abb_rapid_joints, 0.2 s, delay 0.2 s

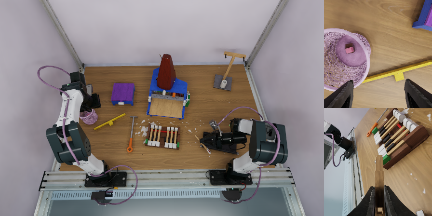R joints -11 90 30 -56 -70 -70, 164 -176 90, 3 95 -31, 67 -25 -70, 9. L joints 14 93 78 -60 0 -1, 339 386 142, 25 5 -97, 25 -97 1, 56. Camera -146 26 968, 50 0 -87, -1 -100 -1
T_ROB_R: MoveAbsJ [-10.9,90.0,29.9,-56.4,-69.9,-70.4], vmax, fine, tool0;
T_ROB_R: g_MoveTo 9.3;
T_ROB_L: MoveAbsJ [13.6,93.4,77.6,-59.6,0.4,-1.3], vmax, fine, tool0;
T_ROB_L: g_MoveTo 55.5;

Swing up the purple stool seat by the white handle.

T_ROB_R: g_MoveTo 0.0;
T_ROB_L: MoveAbsJ [4.8,83.4,59.7,-34.5,0.3,-3.6], vmax, fine, tool0;
T_ROB_L: g_MoveTo 56.3;
